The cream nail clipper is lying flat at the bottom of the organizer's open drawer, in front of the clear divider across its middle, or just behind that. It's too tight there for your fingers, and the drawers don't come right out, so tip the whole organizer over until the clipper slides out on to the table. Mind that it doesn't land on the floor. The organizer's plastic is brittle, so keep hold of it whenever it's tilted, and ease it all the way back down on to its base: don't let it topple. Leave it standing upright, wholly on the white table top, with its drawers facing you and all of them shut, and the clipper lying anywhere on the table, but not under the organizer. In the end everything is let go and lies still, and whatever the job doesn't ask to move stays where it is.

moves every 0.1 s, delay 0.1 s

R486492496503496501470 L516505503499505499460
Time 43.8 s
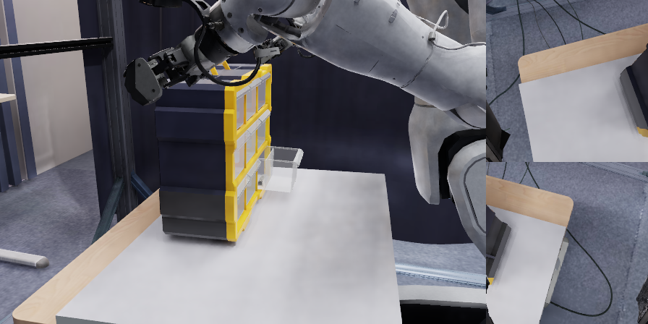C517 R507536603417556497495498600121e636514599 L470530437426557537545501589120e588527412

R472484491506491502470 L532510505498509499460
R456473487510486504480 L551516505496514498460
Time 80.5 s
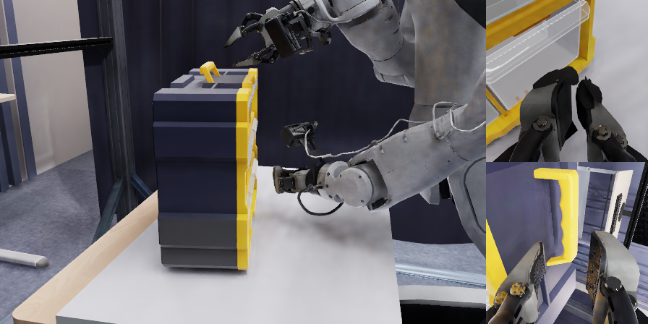C517 R494522482412548495452413504033e595531537 L523591512435521573575500566000e603528420

L505500502
L505501502
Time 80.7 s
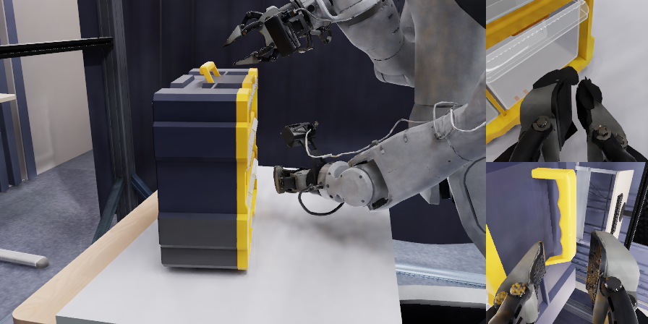C517 R494522482412548495452413504033e595531537 L522591513435521573575500566000e603528420

L505501502
L505501502
L504501501
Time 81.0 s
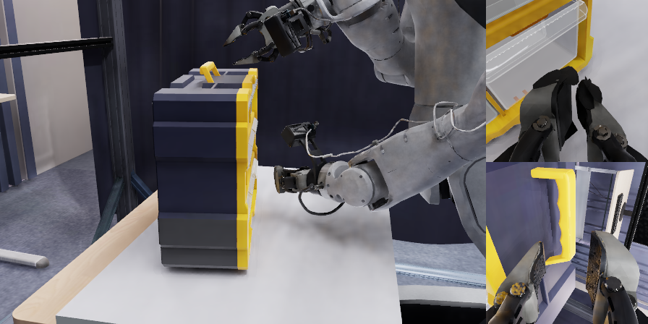C517 R494522482413548495452413505033e595531537 L523591513436521574575500566000e603528420

L503500501
hold
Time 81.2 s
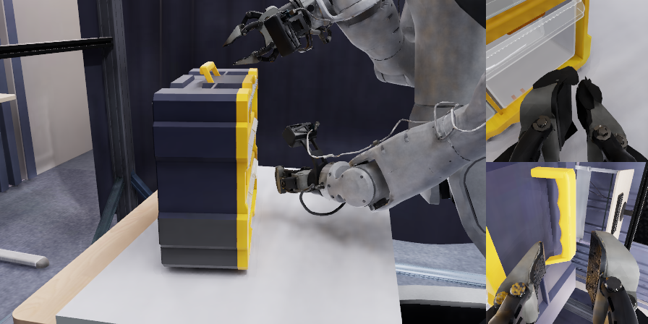C517 R494522483413548495452413505033e595531536 L524591513436522574576500566000e603528420

hold
hold
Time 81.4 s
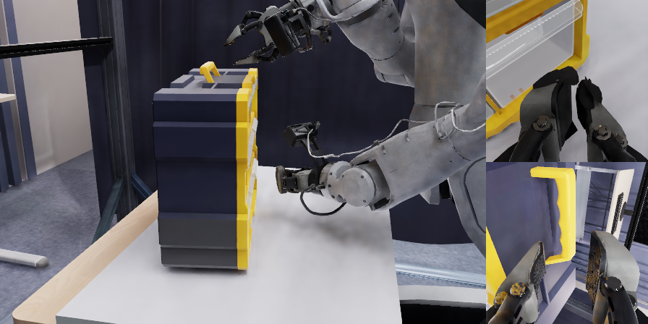C517 R494522483413548495452413505033e595531536 L524591513436521574576499566000e603528420

hold
hold
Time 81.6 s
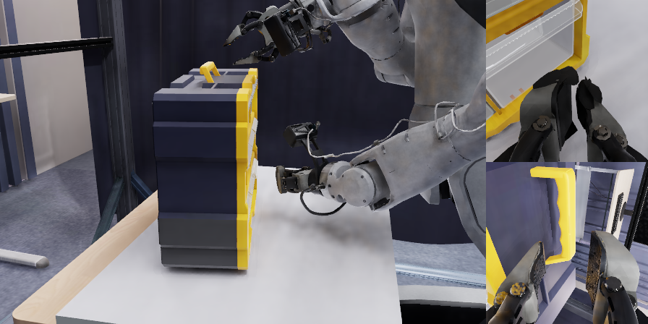C517 R494522483413548495452413505033e595531536 L524591513436521574576499565000e603528420

hold
hold
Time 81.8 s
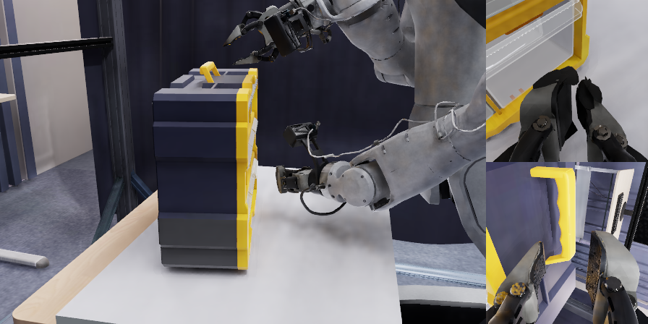C517 R494522483413548495452413505033e595531536 L524591513436521574576499565000e603528420

hold
hold
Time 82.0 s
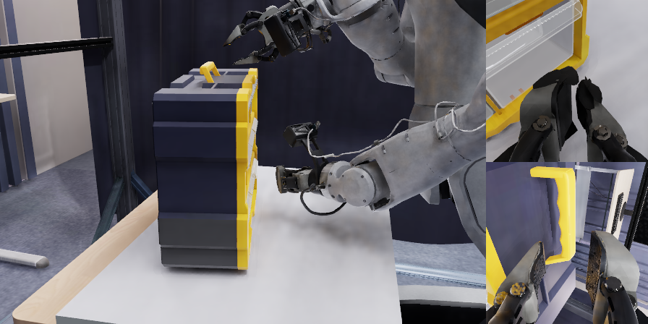C517 R494522483413548495452413505033e595531536 L524591513436521574576499565000e603528420

hold
hold
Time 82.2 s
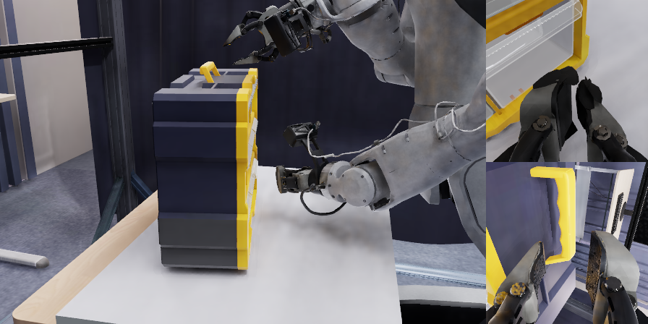C517 R494522483413548495452413505033e595531536 L524591513436521574576499565000e603528420

hold
hold
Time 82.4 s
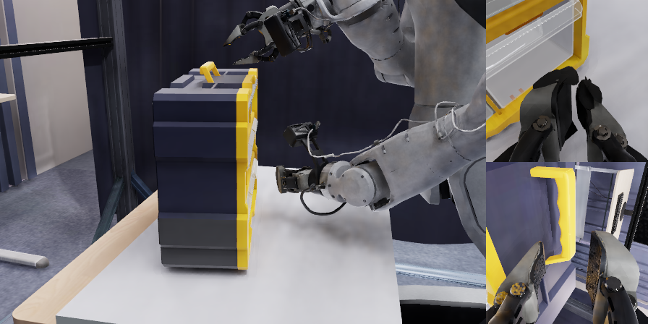C517 R494522483413548495452413505033e595531536 L524591513436521574576499565000e603528420

done
